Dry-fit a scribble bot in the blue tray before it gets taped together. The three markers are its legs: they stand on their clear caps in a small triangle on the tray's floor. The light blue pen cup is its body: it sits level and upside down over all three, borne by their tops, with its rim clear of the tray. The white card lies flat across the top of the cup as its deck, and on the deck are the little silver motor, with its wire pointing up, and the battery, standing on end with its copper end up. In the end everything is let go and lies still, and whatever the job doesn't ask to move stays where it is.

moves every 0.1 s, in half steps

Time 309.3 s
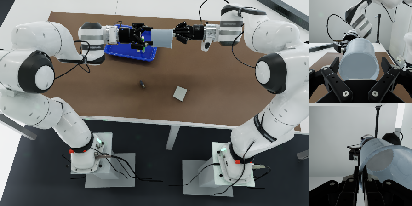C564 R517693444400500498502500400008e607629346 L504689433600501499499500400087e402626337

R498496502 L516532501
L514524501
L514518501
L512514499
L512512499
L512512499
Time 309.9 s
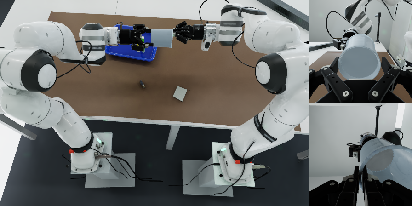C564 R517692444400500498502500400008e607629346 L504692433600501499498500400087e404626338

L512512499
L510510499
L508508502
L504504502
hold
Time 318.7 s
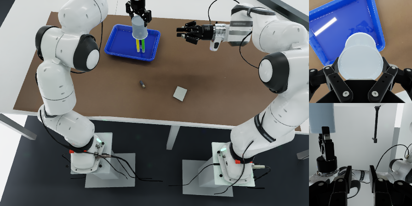C564 R528692444400500498502500400031e609629345 L481711476500600499585500448083e429639368

L498494496
L498496496
L498498494
L500498494
L500498494
L500498494
L500498494
L500498494
L500498494
L500498494
L500500494
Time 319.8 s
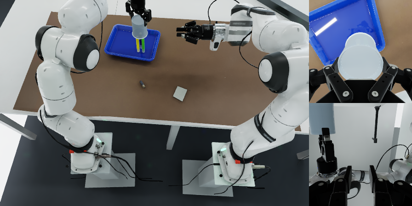C564 R528692445400500498502500400031e609629345 L481710476500600499585500448083e429639368

L500502494
L500502494
L498504496
L498504496
hold
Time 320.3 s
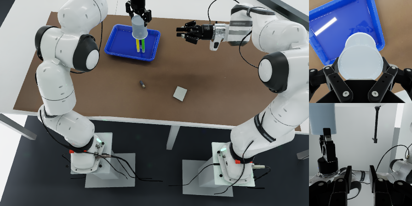C564 R528692445400500498502500400031e609629345 L481710475500600499585500448083e429638368

hold
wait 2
L500500504
L500500504
L502510508
L505520512504500500490
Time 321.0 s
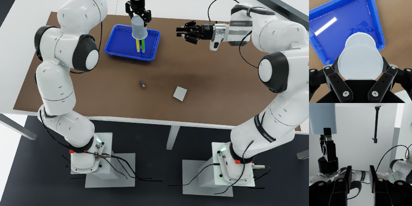C564 R528692445400500498502500400031e609629345 L480711475500600499585500448083e429638367

L507536510
L504550508
L504560504
L502566504
L502568506
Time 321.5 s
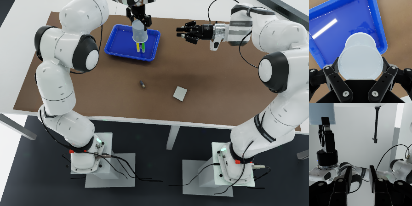C564 R528692445400500498502500400031e609629345 L481719475500600501585500448083e429638367

L502568506
L504550508
L505546510
L507542512
L507542514
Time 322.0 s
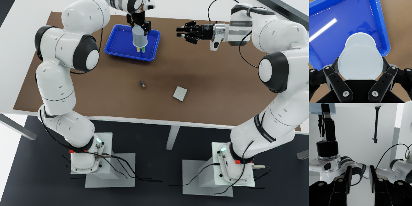C564 R528692445400500498502500400031e609629345 L480727475500600501585500448083e429638368

L507536514
L507532514
L507528514
L507528514
L507528514
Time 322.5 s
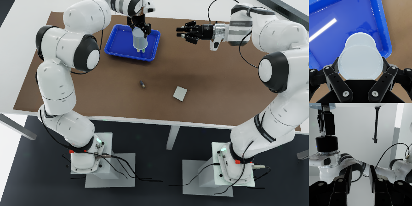C564 R528692445400500498502500400031e609629345 L480731474500600501585500448083e429639368

L507530514
L507528514
L507524514
L507518516
L507514516
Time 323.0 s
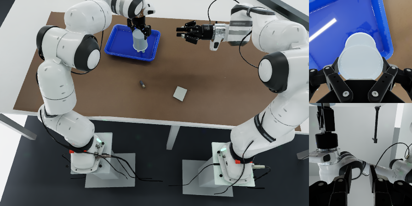C564 R528692445400500498502500400031e609629345 L480734474500600501585500448083e429639369

L507510516
L507510516
L507510516
L507510514
L507506514
L507502512
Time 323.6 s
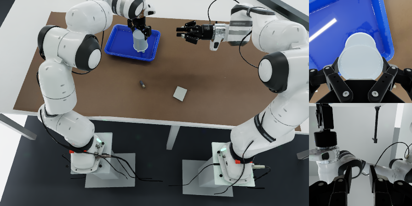C564 R528692445400500498502500400031e609629345 L480736475500600501585501448083e430640370

L505498510
L502498504
hold
L500498496
L498498494
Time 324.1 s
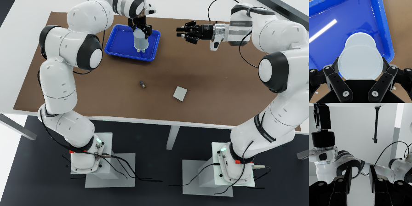C564 R528692445400500498502500400031e609629345 L481736477500600501585501448083e430641371

L498498494
L498498496
hold
hold
hold
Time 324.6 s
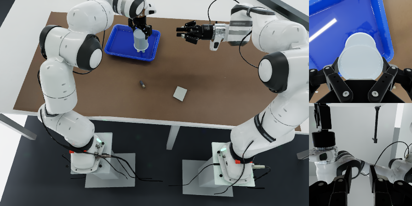C564 R528692445400500498502500400031e609629345 L481736476500600501585501448083e430641371

L498498500500500498514
hold
hold
hold
hold
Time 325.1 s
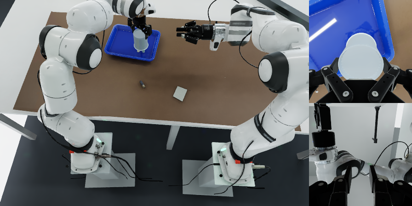C564 R528692445400500498502500400031e609629345 L481735477500600501585500448087e430641371

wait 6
R522500499500504500500 L502484498
R542500500500508500500 L502466498
R578500499500514500500 L502450498
R606500496500518500500 L500438494
R616500489500520500500 L505420484500500498500
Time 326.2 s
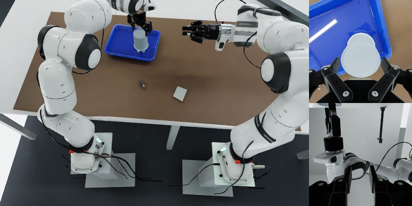C564 R538693448400500506494500400031e611628343 L481729477500600502585500448087e429639369

R615498483502518500500 L511408475502498496500
R585498475502512500500 L542420429506496492500
R556500473 L569440386507494488500
R532504472 L591474344509492485500
R521506475 L597504320511492483500
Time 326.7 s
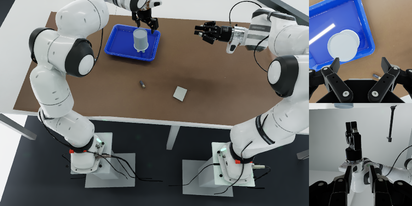C564 R551692448401500515485499401031e614626338 L493715465506600507586499449087e427634359

R517506477504496498500 L591546316513490481500
R515506479 L578578323513490481500
R513504477 L568602332511490481500
R513504477 L563612340511490481500
R511504477 L563614344511488481500
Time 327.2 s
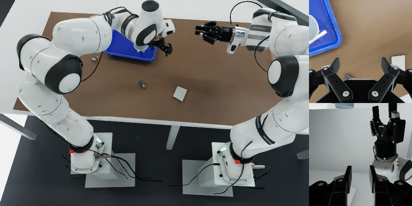C564 R552692448401500516484499401031e614626337 L511729435516598515587493451087e423628344

R511504477 L565610348513488481500
R511504477 L565604352513490483500
R509502481 L564600356515490483500
R505500488 L562594366515492485500
R500500492 L563592374513492485500
